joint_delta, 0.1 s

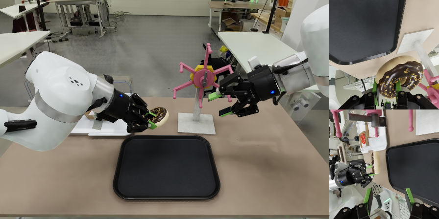R joints 16 -33 -1 -150 65 127 -11, 396 -151 242, 16 79 -60, -10 -59 -80, 63. L joints -77 -24 38 -148 -59 165 -66, 405 41 168, 20 -73 -66, 97 4 25, 32. Camera -56 14 581, 79 -2 -62, -1 -100 2

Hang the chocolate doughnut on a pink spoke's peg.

R542526550501585576514501 L407497561526398482618468
